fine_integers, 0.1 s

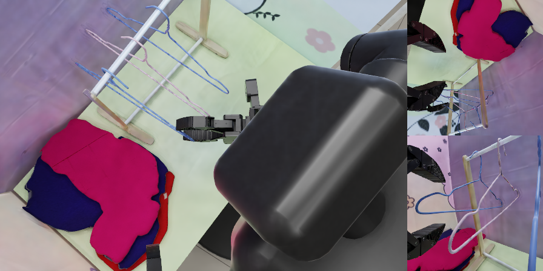R 264 -16 298, 82 57 -10, -12 -1 -99, 87. L 139 245 356, 61 -53 -59, 27 -57 78, 62. Camera 127 76 1012, 11 -16 -98, -82 -58 0
26446,-1566,29831,-14989,8451,-6722,8730,13874,24488,35608,21705,6743,6147,6183

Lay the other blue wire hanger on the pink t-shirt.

26930,-1147,29873,-14998,8433,-6749,8823,13881,24471,35616,21707,6749,6136,6200
